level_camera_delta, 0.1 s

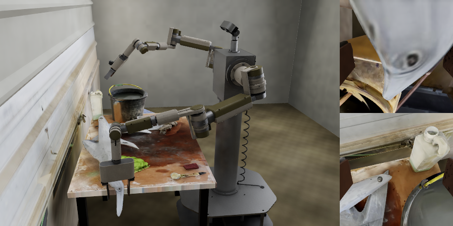R -408 475 2030, -65 76 7, 11 0 99, 84. L -236 839 1209, -1 100 0, 95 1 31, 84. Camera 835, 0 34 94, 100 0 0

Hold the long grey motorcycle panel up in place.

R501499498500500499501 L500500500500500500496
